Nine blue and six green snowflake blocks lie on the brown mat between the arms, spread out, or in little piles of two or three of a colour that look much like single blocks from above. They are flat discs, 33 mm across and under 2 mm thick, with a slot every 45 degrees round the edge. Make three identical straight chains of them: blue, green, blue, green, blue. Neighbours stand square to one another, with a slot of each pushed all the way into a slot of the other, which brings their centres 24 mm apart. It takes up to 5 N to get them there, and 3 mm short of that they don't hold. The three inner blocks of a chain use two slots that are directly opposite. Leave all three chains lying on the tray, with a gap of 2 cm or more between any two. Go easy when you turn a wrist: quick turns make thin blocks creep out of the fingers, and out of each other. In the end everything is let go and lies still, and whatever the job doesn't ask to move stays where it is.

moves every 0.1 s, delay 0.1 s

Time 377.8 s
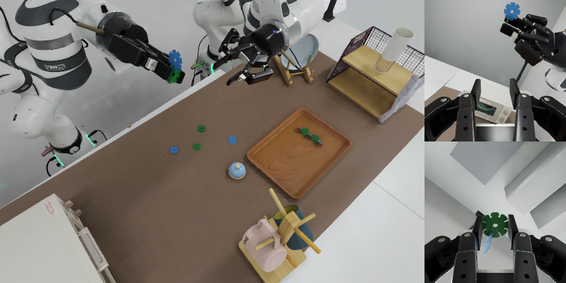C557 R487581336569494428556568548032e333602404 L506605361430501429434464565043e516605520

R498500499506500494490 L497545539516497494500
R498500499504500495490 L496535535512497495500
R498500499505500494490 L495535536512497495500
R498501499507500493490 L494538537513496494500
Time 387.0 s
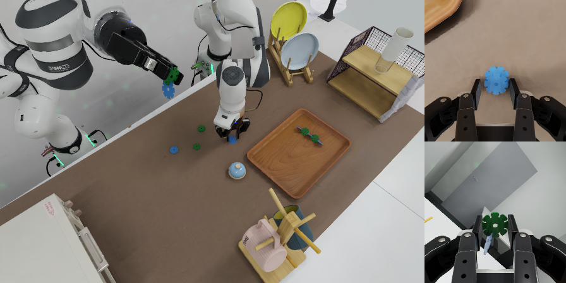C557 R486581335570494429449426455032e330604396 L521739412505600501403505476043e516609510

hold
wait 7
L499501500500500500495
L498501500500500500495
L497501500500500500490
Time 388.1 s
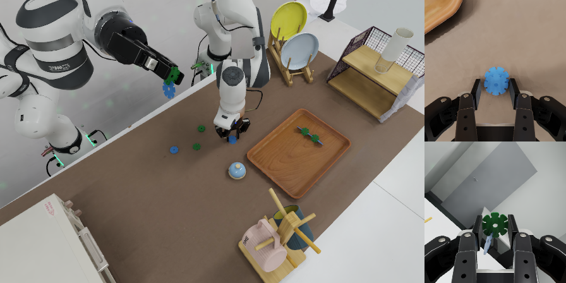C557 R486581335570494429449426456032e330603396 L521739412505600501403505476040e516609510

L497500501501500500495
L497500501501500500495
L498501502
L498494502501500500494
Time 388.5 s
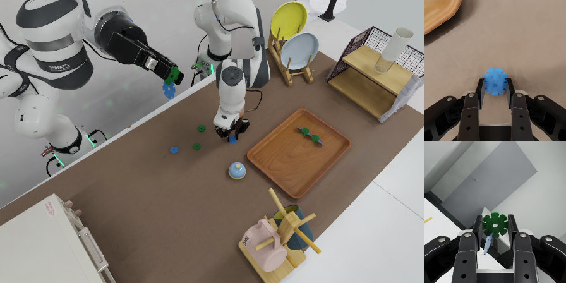C557 R486581335570494429449426456032e330603396 L520739412505600501403505476033e516609510

L498488502501500500494
L498487502501500500495
L498486502
L498487501
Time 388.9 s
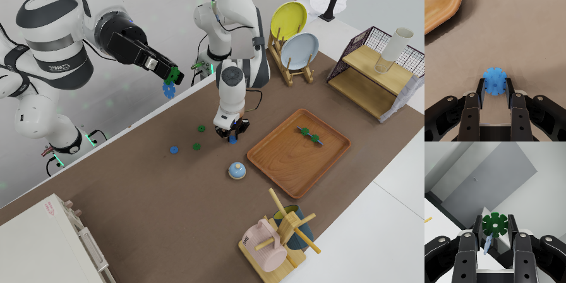C557 R486581335570494429449426456032e330603396 L520739412505600502403505476032e516609510

L498489502
L497490502
L497490502
L497490502
L497490502
L497490502
L498490502
L498491502
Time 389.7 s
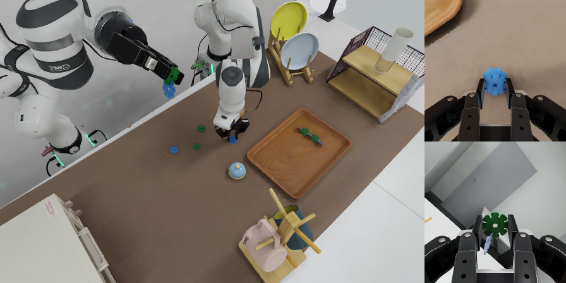C557 R486581335570494429449426456032e330603396 L520738411505600502403505476032e516609510

L499492503
L499494504
L499496504
L498498504
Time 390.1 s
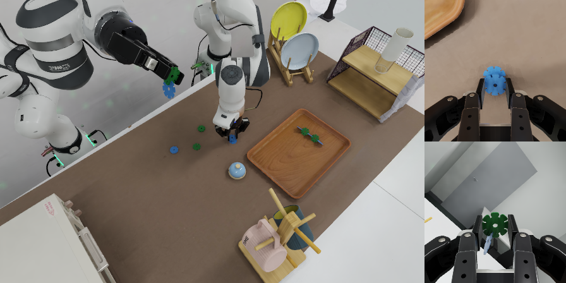C557 R486581335570494429449426456032e330603396 L520736411505600502403506476032e516608510

L498500504
L498502503
L498502503
L499501501
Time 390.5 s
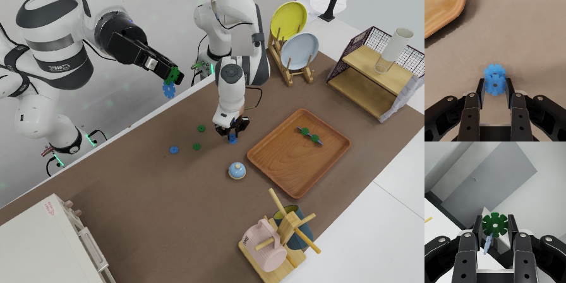C557 R486581335570494429449426456032e330603396 L520736412505600502403506476032e515608511

hold
hold
hold
L503500506499501502490
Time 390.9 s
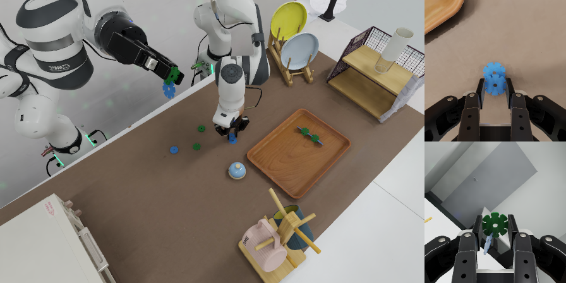C557 R486581335570494429449426456032e330603396 L520736412505600503403505475032e515608512

L505500513499501503490
L509500522498501503490
L513500526498501503490
L514499525498501503490
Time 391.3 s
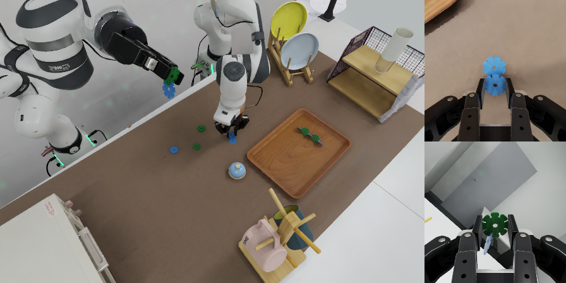C557 R486581335570494429449426456032e330603396 L520736416502600502403502476032e515607514

L513500522
L511500518
L509501514
L507502509
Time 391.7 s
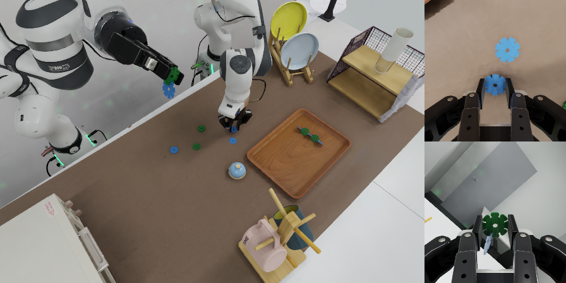C557 R486581335570494429449426456032e330603396 L522736422500600501403500476032e514605519

L506503506
L505503503
L505504501
L505504499
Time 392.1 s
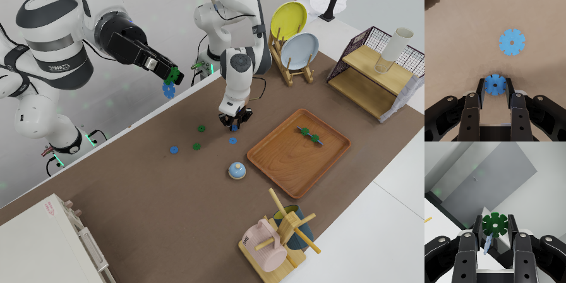C557 R486581335570494429449426456032e330603396 L523737424500600501403500476032e514604520

L505504499
L505504498
L505505498
L505505497
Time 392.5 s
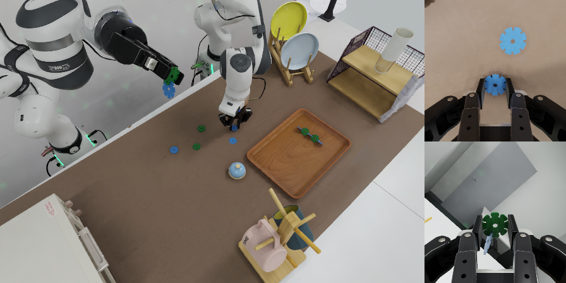C557 R486581335570494429449426456032e330603396 L523738425500600501403500476032e514604520

L505505497
L505505497500500500514
L505506497500500500511
L505506497500500500511
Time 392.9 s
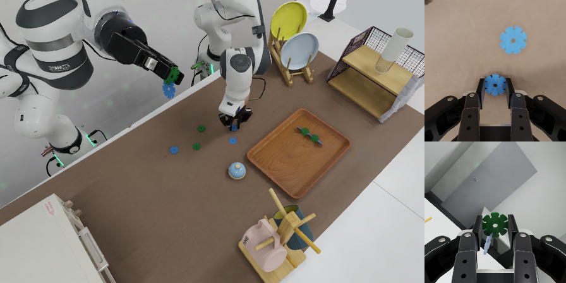C557 R486581335570494429449426456032e330603396 L523738425500600501403500476037e514604520

L505506496
L505505496
L505505496
L505505496
L505505496
L504505496
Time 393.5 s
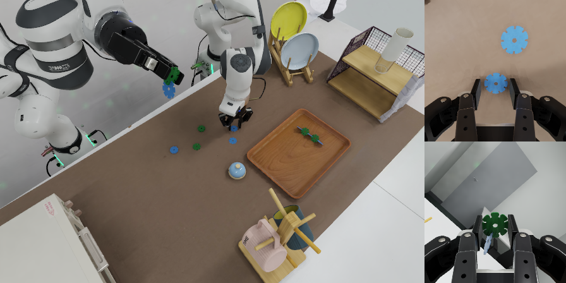C557 R486581335570494429449426456032e330603396 L523738425500600500403500475043e514604520

L502505496
L501504496
L500503496
L500501497
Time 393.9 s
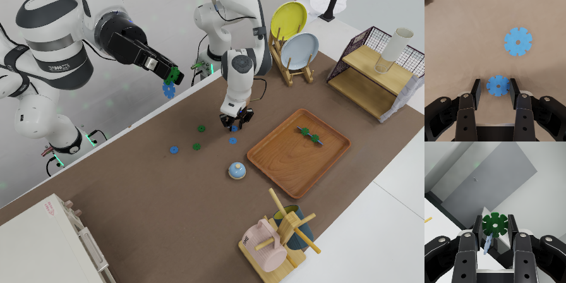C557 R486581335570494429449426456032e330603396 L524740425499600500403499475043e514605519

L500501497
L500501498
hold
hold
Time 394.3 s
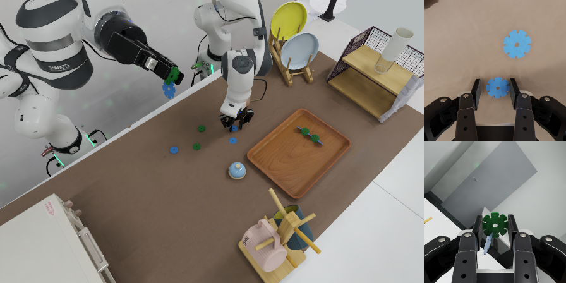C557 R486581335570494429449426456032e330603396 L524739424499600500403499475043e515605519

hold
hold
hold
L501497501
L501492501
